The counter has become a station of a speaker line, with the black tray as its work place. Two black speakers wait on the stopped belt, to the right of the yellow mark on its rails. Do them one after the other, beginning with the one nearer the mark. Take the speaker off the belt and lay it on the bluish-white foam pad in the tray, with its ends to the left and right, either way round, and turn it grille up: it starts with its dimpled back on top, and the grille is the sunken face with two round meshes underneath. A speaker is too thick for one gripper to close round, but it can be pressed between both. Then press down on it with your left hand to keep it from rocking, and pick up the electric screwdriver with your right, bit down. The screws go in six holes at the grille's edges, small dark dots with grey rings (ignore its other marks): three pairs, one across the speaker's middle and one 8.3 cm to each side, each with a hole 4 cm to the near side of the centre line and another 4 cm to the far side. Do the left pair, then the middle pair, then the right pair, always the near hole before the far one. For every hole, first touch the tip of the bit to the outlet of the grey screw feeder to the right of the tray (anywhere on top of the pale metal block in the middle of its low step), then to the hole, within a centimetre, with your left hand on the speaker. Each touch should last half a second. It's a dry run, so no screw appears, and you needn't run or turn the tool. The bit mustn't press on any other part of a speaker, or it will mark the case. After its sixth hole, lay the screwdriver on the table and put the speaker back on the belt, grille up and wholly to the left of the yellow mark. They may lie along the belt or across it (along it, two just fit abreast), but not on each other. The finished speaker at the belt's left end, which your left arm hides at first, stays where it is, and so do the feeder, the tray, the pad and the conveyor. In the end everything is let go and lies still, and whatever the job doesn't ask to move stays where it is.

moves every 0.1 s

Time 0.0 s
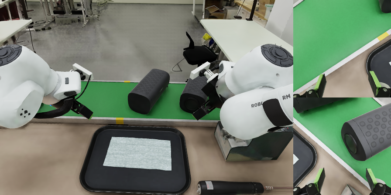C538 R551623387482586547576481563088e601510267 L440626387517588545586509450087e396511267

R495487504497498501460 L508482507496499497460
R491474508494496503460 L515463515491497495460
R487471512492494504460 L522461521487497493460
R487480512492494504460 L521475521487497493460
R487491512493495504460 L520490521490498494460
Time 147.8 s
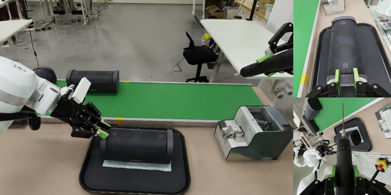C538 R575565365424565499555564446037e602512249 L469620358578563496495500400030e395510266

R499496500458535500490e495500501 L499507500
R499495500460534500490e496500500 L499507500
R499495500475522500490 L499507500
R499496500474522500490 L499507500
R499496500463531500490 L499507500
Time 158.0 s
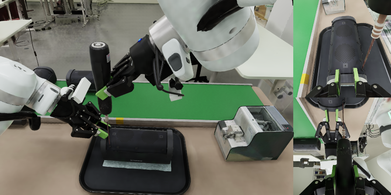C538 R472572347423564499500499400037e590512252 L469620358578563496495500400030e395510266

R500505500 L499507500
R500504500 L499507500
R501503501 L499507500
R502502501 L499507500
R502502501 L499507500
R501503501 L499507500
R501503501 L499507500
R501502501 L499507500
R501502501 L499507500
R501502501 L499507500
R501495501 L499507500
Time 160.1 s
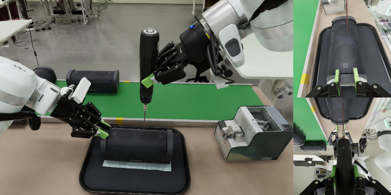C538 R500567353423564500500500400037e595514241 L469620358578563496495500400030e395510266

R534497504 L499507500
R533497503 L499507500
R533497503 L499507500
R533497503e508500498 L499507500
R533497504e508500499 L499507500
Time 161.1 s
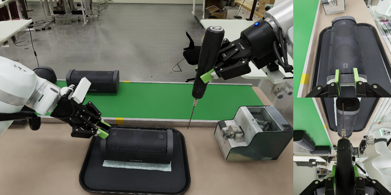C538 R534567358423564500500500400037e599515239 L469620358578563496495500400030e395510266

R533497504 L499507500
R533497504 L499507500
R533496505 L499507500
R533496505 L499507500
R533496505 L499507500
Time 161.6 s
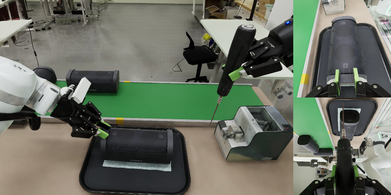C538 R553567361423564500500501400037e600514241 L469620358578563496495500400030e395510266

R532497505 L499507500
R533498505 L499507500
R533499505 L499507500
R533500505 L499507500
R533500505 L499507500
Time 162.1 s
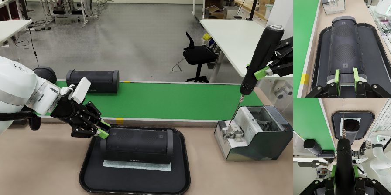C538 R571568364423564500500501400037e601512246 L469620358578563496495500400030e395510266

R524503503 L499507500
R514506501 L499507500
R503507500 L499507500
R501505500 L499507500
R500503500 L499507500
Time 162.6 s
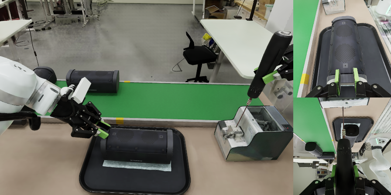C538 R576572365423564500500500400037e602512249 L469620358578563496495500400030e395510266

R500503499 L499507500
R500504499 L499507500
R501505499 L499507500
R501505499 L499507500
R502505499 L499507500
R501505499 L499507500
R501505500 L499507500
R501505500 L499507500
R501505500 L499507500
R501505500 L499507500
R501505500 L499507500
R500497500 L499507500
R500490500 L499507500
R486484500 L499507500
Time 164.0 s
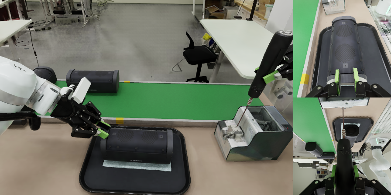C538 R576571365423564500500500400037e602512249 L469620358578563496495500400030e395510266

R472480500 L499507500
R460486499 L499507500
R462493500e502502492 L499507500
R465497500e503501495 L499507500
R464495500 L499507500
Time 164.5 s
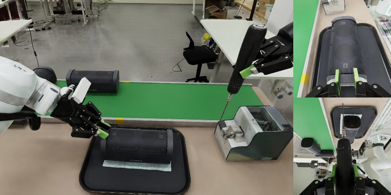C538 R559568366424564499501500400037e602512246 L469620358578563496495500400030e395510266

R463494500 L499507500
R464494500 L499507500
R464495500 L499507500
R463494500 L498507500
R463494500 L499507500
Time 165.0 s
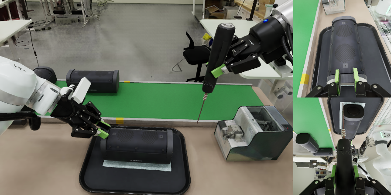C538 R540567365424565499501500400037e601512246 L469620358578563496495500400030e395510266

R463495501 L499507500
R464495501 L499507500
R463494501 L499507500
R463494501 L499507500
R463494501 L499507500
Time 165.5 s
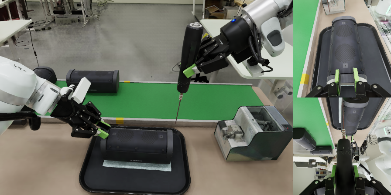C538 R522568365424565500501500400037e599512249 L469620358578563496495500400030e395510266

R463494502 L499507500
R463494501 L499507500
R462494501 L498507500
R463494501 L499507500
R462494501 L499507500
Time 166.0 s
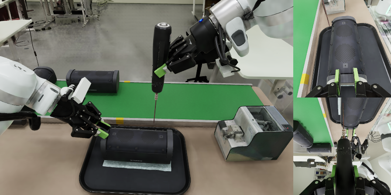C538 R506568366424565500501500400037e597511253 L469620358578563496495500400030e395510266

R462493501 L499507500
R463494501 L499507500
R463494501 L499507500
R463495501 L499507500
R464495501 L499507500
